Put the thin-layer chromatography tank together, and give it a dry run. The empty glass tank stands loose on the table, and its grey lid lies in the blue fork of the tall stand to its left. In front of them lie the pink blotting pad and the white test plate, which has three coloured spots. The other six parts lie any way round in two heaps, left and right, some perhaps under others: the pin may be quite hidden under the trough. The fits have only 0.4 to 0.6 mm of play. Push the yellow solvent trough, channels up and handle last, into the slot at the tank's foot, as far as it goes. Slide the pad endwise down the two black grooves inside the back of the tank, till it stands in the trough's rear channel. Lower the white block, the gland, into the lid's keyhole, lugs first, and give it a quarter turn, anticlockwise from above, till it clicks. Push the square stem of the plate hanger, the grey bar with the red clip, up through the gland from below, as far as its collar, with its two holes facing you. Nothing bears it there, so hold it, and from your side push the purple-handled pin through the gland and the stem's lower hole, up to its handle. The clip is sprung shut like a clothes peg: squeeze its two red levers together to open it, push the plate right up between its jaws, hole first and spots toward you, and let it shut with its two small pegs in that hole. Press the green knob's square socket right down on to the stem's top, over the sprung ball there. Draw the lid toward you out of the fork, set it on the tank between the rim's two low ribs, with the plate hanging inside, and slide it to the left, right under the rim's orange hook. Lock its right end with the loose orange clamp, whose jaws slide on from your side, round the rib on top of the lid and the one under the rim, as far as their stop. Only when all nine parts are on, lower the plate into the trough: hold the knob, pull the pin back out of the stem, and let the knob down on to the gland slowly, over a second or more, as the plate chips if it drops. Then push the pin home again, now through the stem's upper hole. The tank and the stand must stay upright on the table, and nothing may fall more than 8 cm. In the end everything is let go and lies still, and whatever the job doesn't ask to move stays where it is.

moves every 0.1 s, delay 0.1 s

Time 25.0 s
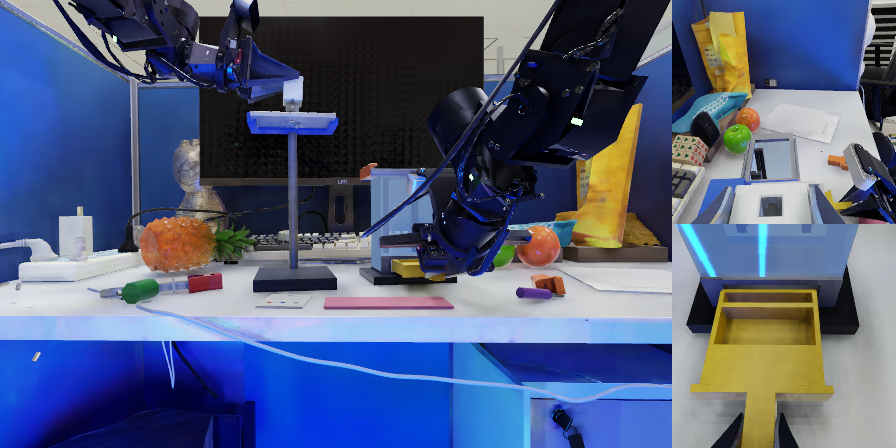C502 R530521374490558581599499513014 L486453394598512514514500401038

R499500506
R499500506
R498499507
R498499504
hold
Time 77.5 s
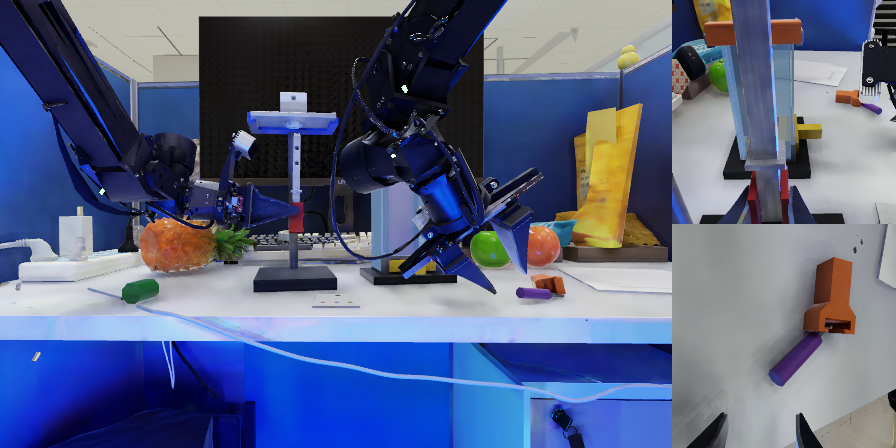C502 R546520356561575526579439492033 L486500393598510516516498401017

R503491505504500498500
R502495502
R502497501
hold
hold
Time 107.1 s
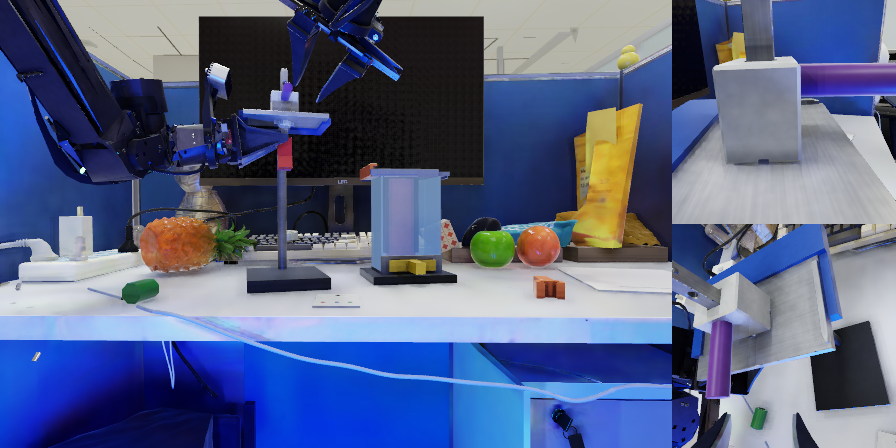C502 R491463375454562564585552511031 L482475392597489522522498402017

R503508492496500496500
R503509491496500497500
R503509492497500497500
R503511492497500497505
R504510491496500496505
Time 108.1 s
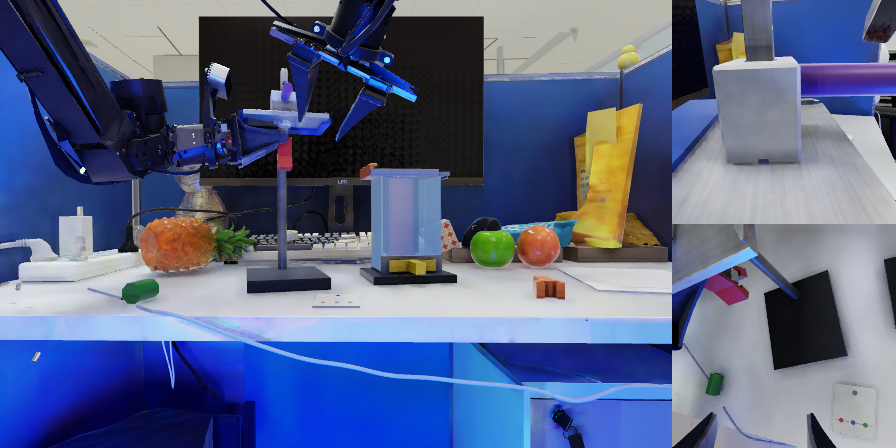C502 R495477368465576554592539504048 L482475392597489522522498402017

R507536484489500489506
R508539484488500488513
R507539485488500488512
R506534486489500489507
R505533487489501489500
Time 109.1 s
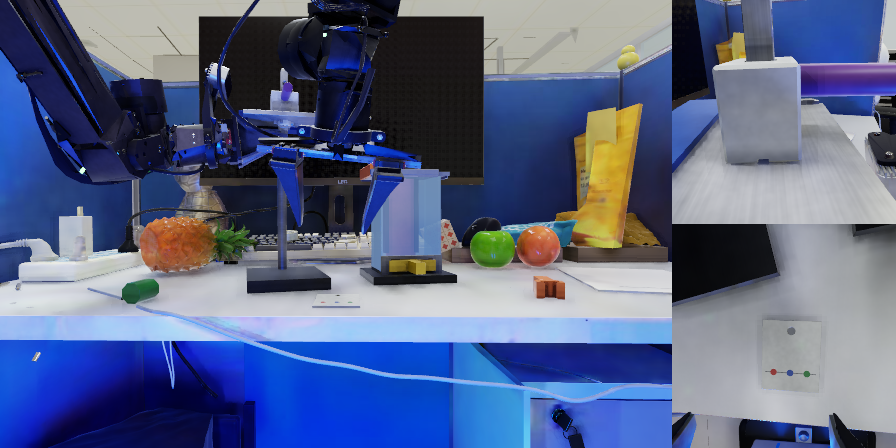C502 R499505359491595530599510497066 L482475392597489522522498402017

R503517492494501494500
R504514492495500494500
R503510494496500495500
R503508495496501496500
R503508494496501496500
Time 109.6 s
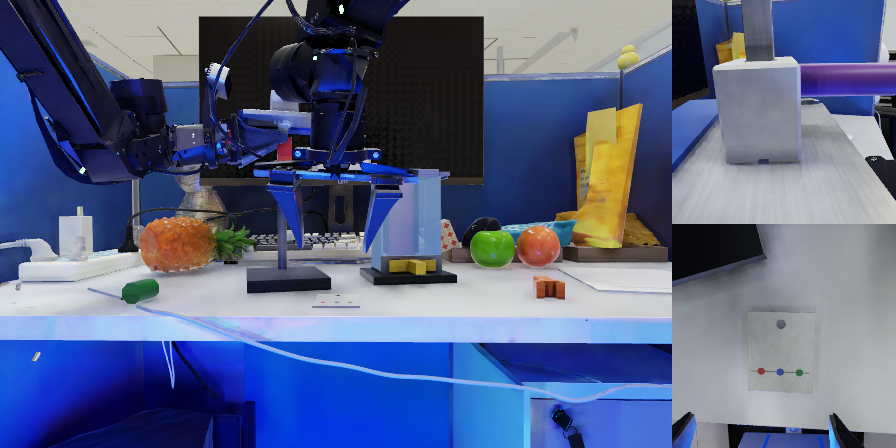C502 R499511358498597524600503497066 L482475392597489522522498402017

R503508493496501496500
R503508493497500496500
R503506494497500497500
R503504495498500498500
R503502495
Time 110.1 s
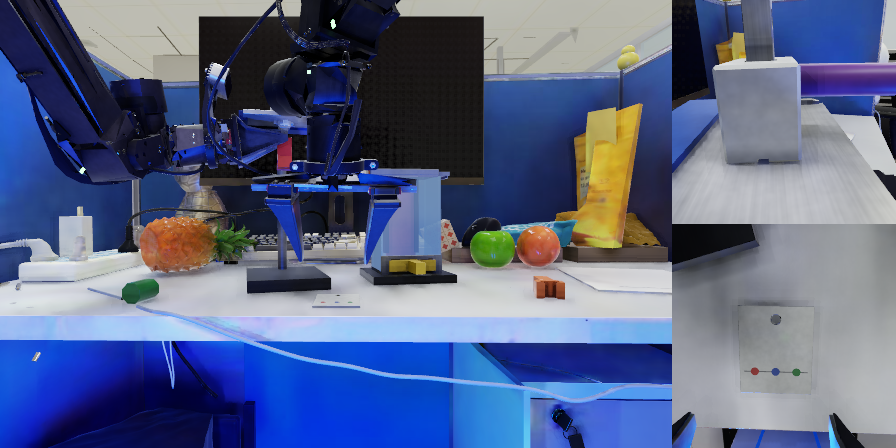C502 R499514357500598522600500497066 L482475392597489522522498402017

R503501496
R503501496
R503501496
R502500496
R501499498
hold
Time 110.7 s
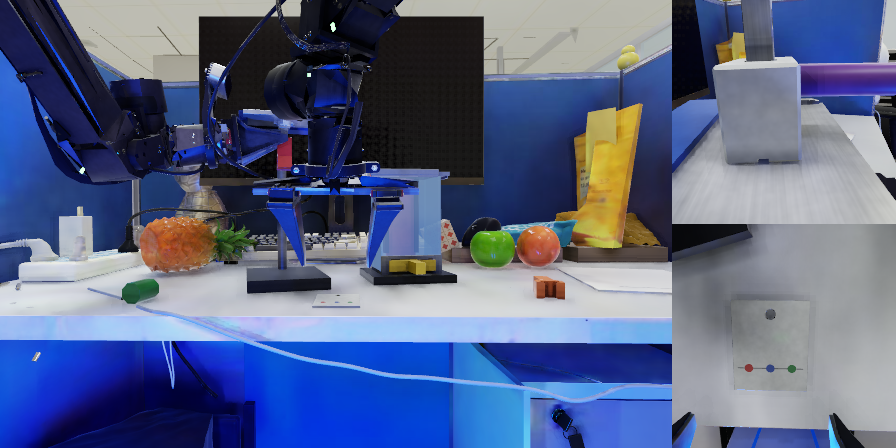C502 R500515356502598520600499497066 L482475392597489522522498402017

hold
hold
R500510505
R500520510
R500527513
R502528512
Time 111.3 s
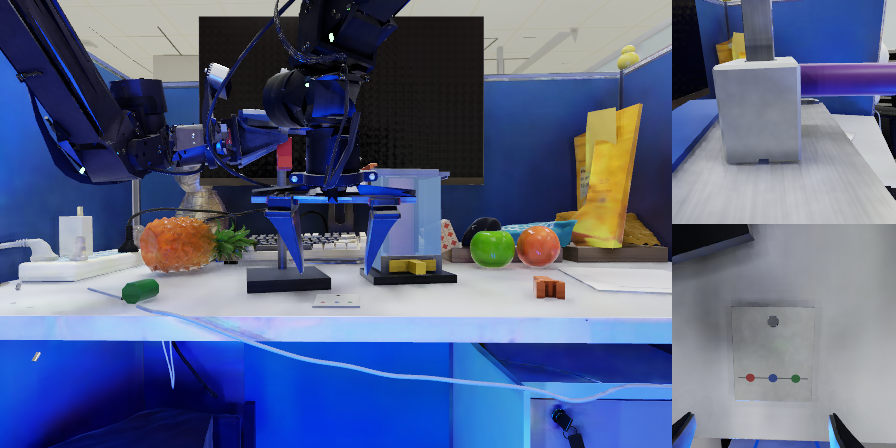C502 R499520358502598520600499496066 L482475392597489522522498402017

R501521510
R500517507
R499512504
R499509503
R500506501
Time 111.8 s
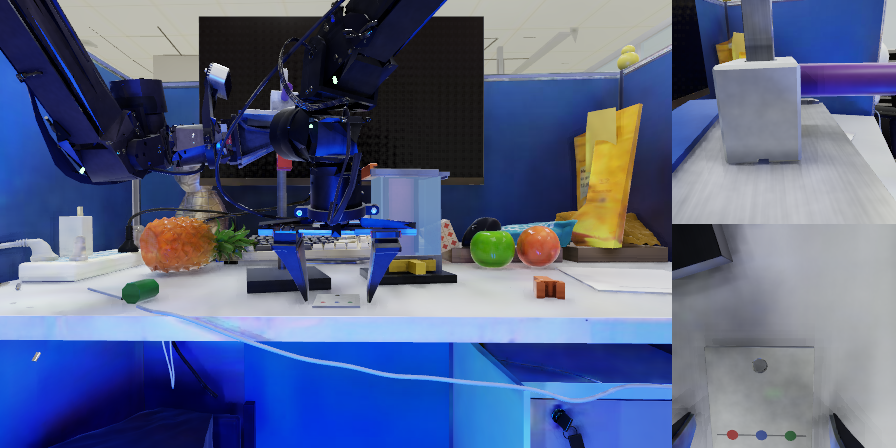C502 R500525361502598521600499496066 L482475392597489522522498402017

R500506501
R500506501499500500475
R499506501499500500475
R499506500499500500486
R500505499499500500490
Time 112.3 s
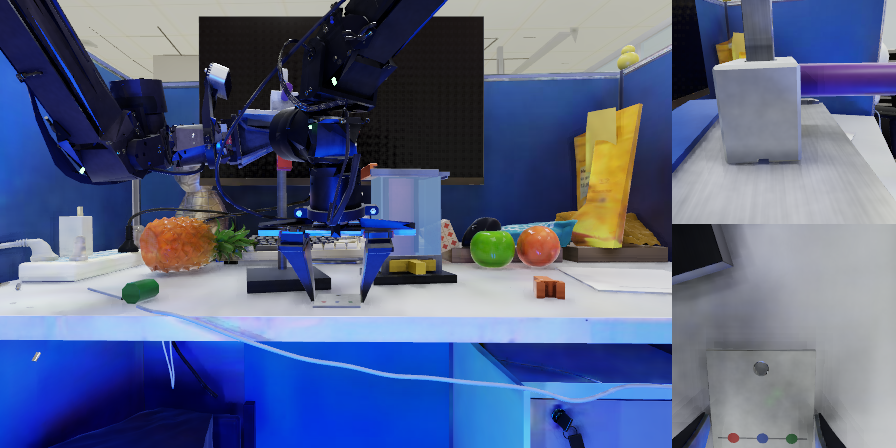C502 R500525361502598521600499496052 L482475392597489522522498402017

R500505499499500500490
R499505499499500500490
R499505499
R499504499
R499499499
R499494499
R500487499
R501479498
R501482499
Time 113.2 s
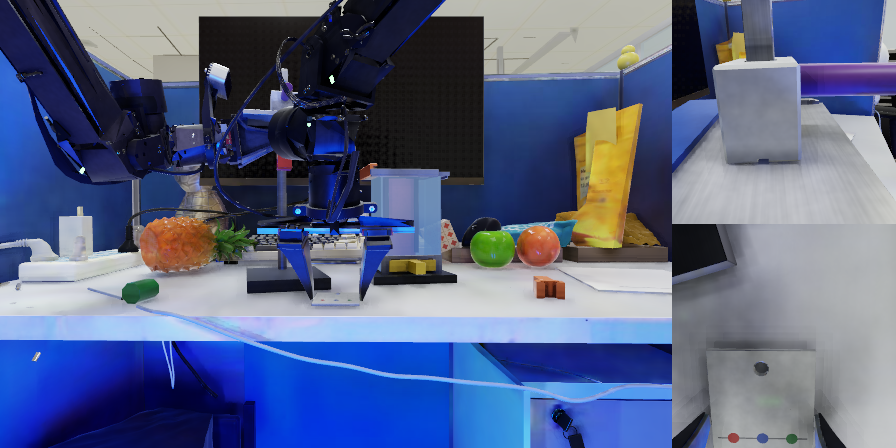C502 R500524361503598520600498496052 L482475392597489522522498402017

R501488499
R501491500
R500491501
R500491500
R500491500
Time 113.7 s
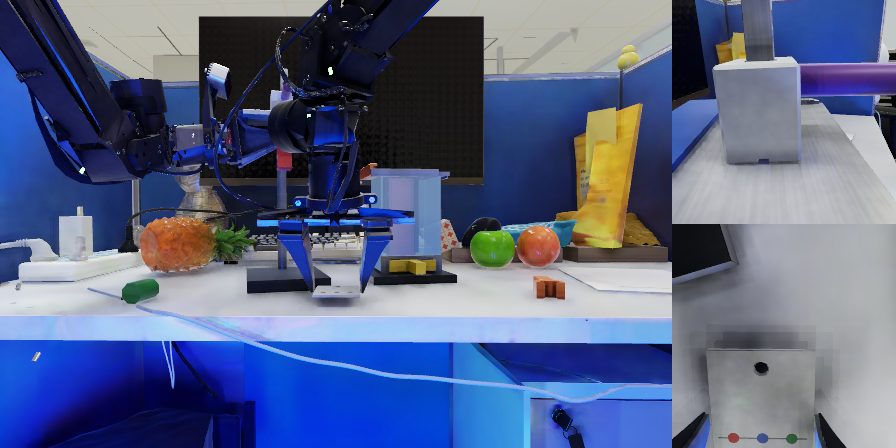C502 R500522361503598519600498496052 L482475392597489522522498402017

R501492501
R500495501
R500498500
hold
hold
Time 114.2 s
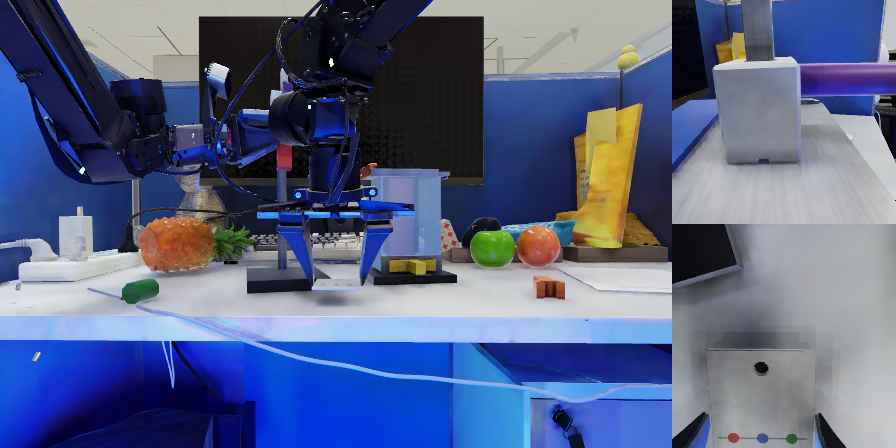C502 R500521361502598520600498496052 L482475392597489522522498402017

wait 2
R498497506508499501490
R494493511515498501490
R489489517521497502490
R487488518522497502490
R489488519522498502490
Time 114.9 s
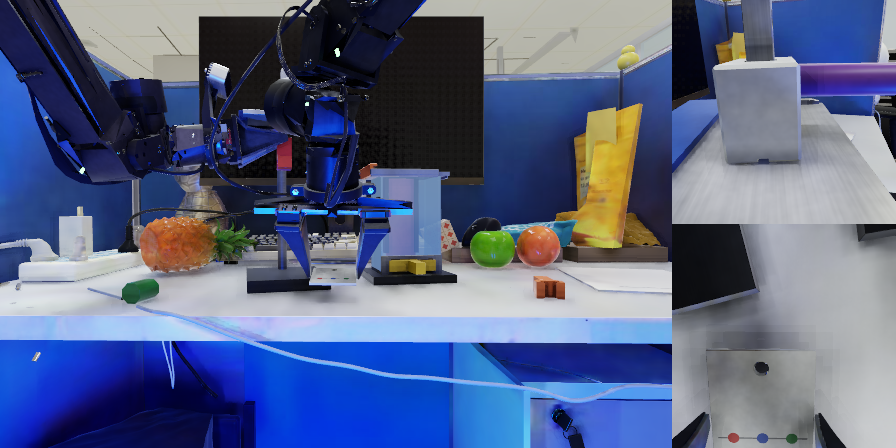C502 R498519364500593536600500498052 L482475392597489522522498402017

R490487520523498502490
R489487520523497503490
R488486520523497503490
R488485519523497502490
R488485518523498502490
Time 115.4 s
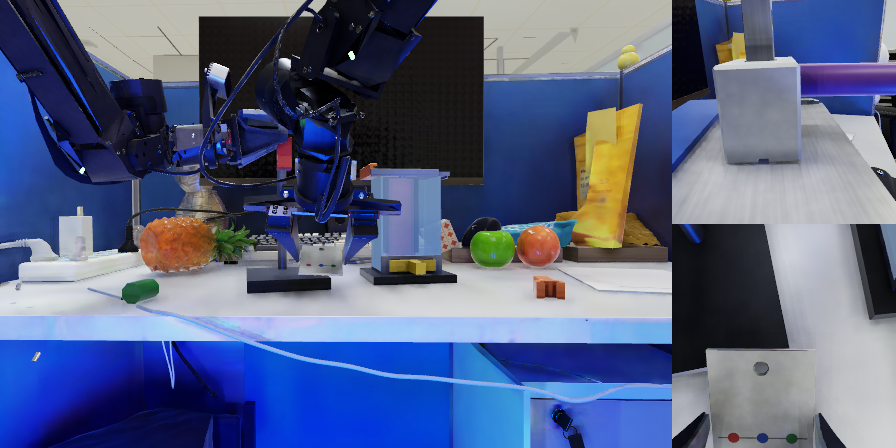C502 R495515371495577564600504503052 L482475392597489522522498402017

R488484518523498503490
R489483519523498503490
R489482519524497503490
R489483518524497502490
R489486516523498502490
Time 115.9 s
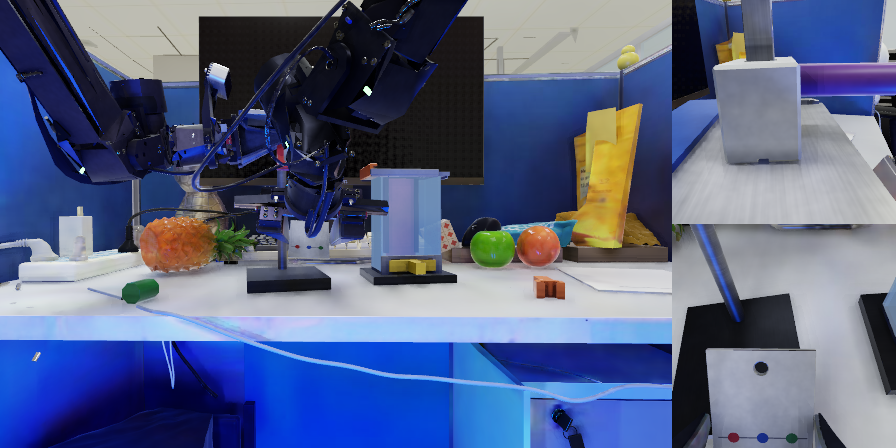C502 R490509378489547587599505510051 L482475392597489522522498402017

R489486515522498502490
R489485515523497503490
R490485514523497502490
R491486514523498502490
R491484514523498502490
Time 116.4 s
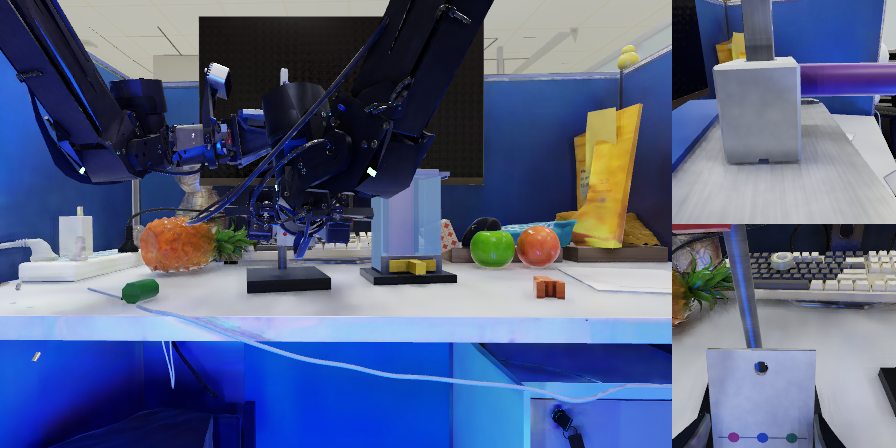C502 R485505384484516597599504516051 L482475392597489522522498402017

R491483514523497503490
R491482513523497503490
R492481510520497502490
R493479507517497502490
R495484503511498502490
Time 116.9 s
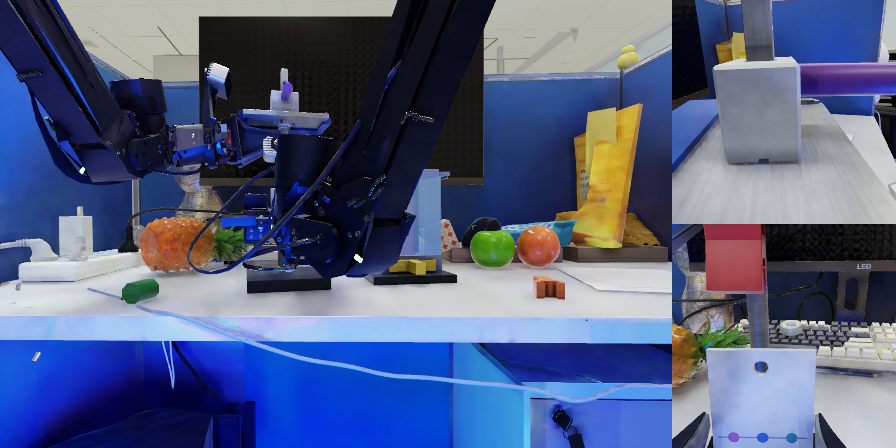C502 R482499391482486597598502519052 L482475392597489522522498402017

R497492500505498501490
R498499499
R498500499
R498500499
R498500499
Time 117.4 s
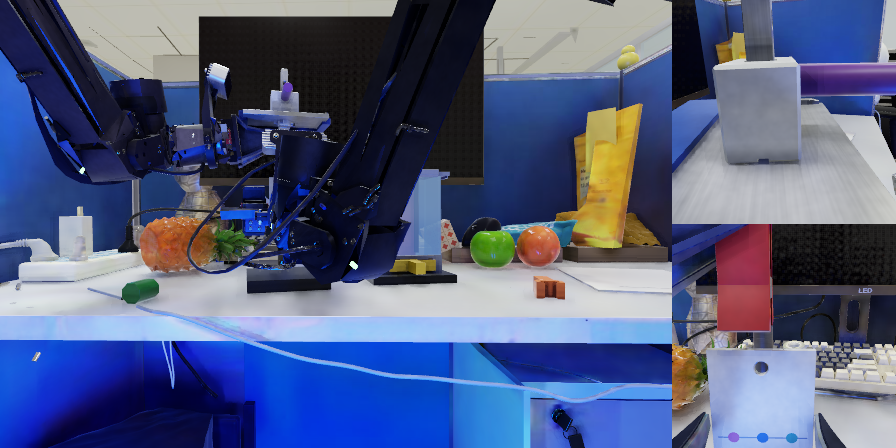C502 R482497391481483597598502519052 L482475392597489522522498402017

hold
hold
hold
hold
hold
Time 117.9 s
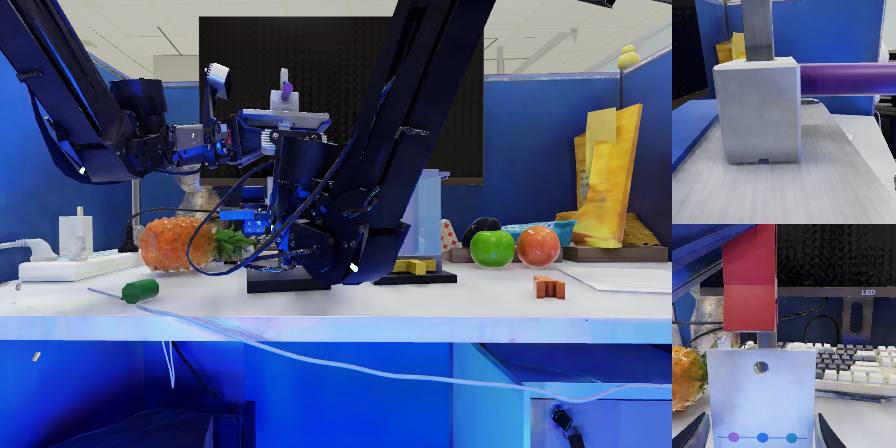C502 R481497391480482596598502520052 L482475392597489522522498402017

R499498499
R498496497500501500490
R499496498
R499497498
R500497499
R500497500
R500493500
R501489500
R500488499
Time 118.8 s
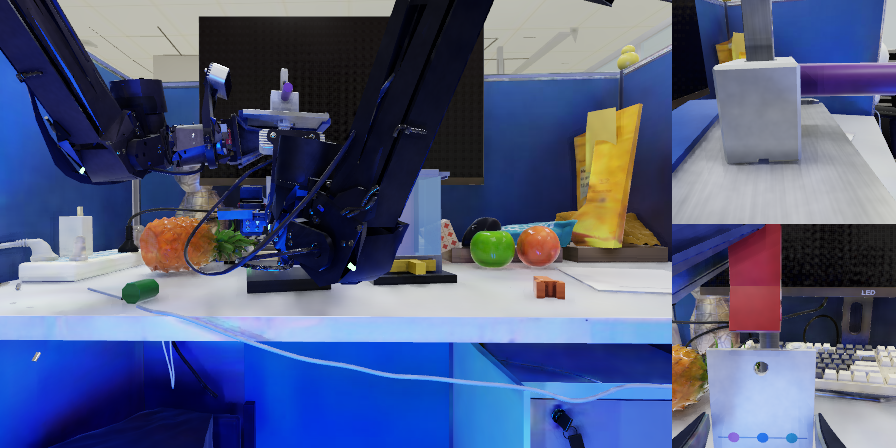C502 R481496391481482596598502520052 L482475392597489522522498402017

R500489499
R500491499
R500490500
R500493500
R500496500
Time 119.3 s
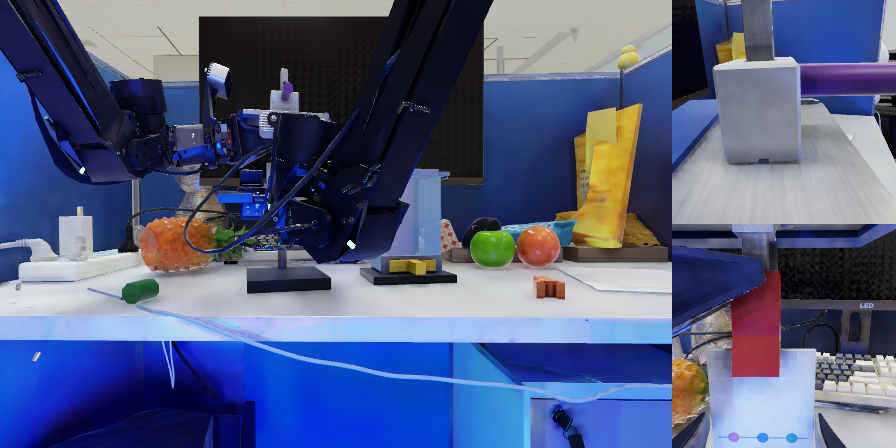C502 R481492391481482596598502520052 L482475392597489522522498402017

hold
R500498499
R500498499
R500498499
hold
hold
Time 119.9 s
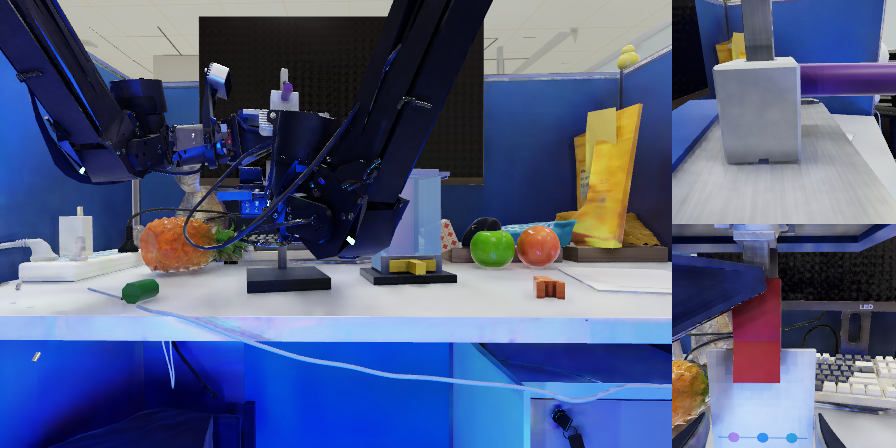C502 R481491390481482596598502520052 L482475392597489522522498402017

hold
hold
L500501500499500500514
L500501500499500500508
hold
L499500503
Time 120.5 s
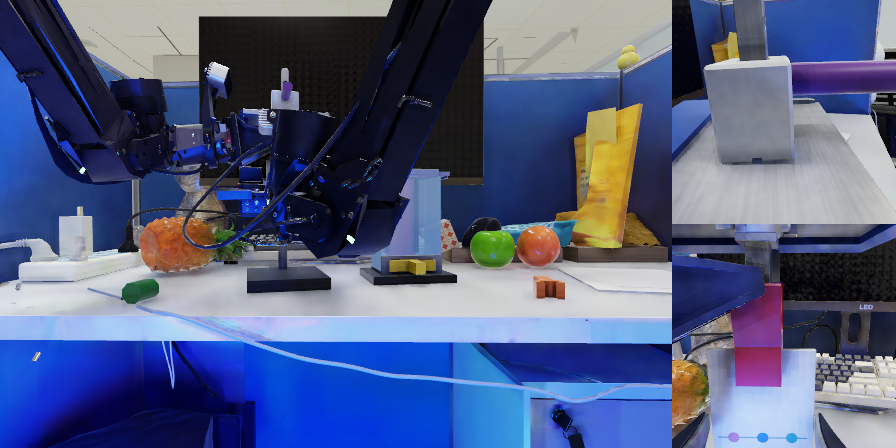C502 R481491390481482597598502520052 L482475391597489521521499402026

L500500502
L500500502
L499500502499499499508
L499500502499499499508
L499500502500499499505
hold
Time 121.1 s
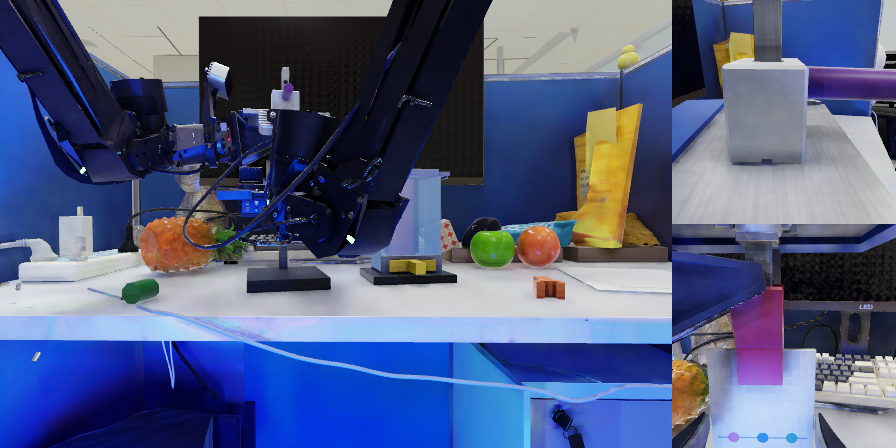C502 R481491390481482597598502520052 L483474392597489521521498402033

hold
hold
L499501501500499500513
L499501501500500500513
L500501501500500500508
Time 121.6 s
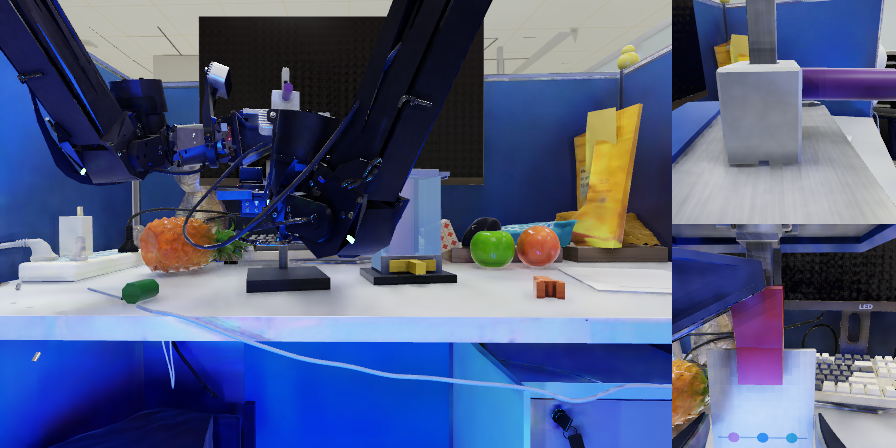C502 R481491390481482597598502520052 L483474392597488521521499402042

hold
hold
hold
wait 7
R500500500500500500515
R500500500500500500515
